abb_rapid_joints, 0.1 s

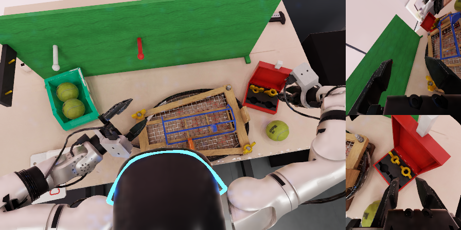R joints -61 -86 83 48 71 12 57, 294 -384 72, 50 24 -83, 43 -90 -1, 34. L joints -77 101 -105 -43 -15 -19 28, 238 65 190, 61 -79 -5, -52 -36 -77, 64. Camera 59 -4 692, 31 -4 -95, -11 -99 0
T_ROB_R: MoveAbsJ [-60.6,-86.0,82.6,48.4,70.9,12.0,57.0], vmax, fine, tool0;
T_ROB_R: g_MoveTo 34.4;
T_ROB_L: MoveAbsJ [-76.9,100.6,-104.9,-43.2,-15.3,-18.8,28.0], vmax, fine, tool0;
T_ROB_L: g_MoveTo 63.7;

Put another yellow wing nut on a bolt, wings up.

T_ROB_R: MoveAbsJ [-60.7,-83.5,83.0,50.7,70.1,11.7,56.9], vmax, fine, tool0;
T_ROB_R: g_MoveTo 34.0;
T_ROB_L: MoveAbsJ [-76.8,100.5,-104.9,-43.2,-15.4,-18.8,28.0], vmax, fine, tool0;
T_ROB_L: g_MoveTo 63.8;
